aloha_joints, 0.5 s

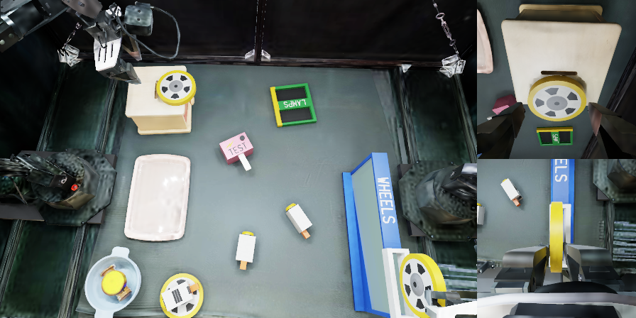R joints 58 -5 1 -15 108 146, -216 -276 269, 35 7 -93, 2 -100 -7, 14. L joints 62 -18 26 -16 71 59, 238 285 206, 3 -33 -94, 99 11 0, 61. Camera -201 28 784, 36 2 -93, 4 -100 -1
[1.089, -0.318, 0.451, -0.286, 1.248, 1.029, 0.95, 1.012, -0.086, 0.015, -0.258, 1.889, 2.551, 0.21]

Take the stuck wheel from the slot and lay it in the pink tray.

[1.089, -0.318, 0.451, -0.286, 1.247, 1.029, 0.95, 0.811, -0.082, -0.055, -0.330, 1.805, 2.448, 0.00]
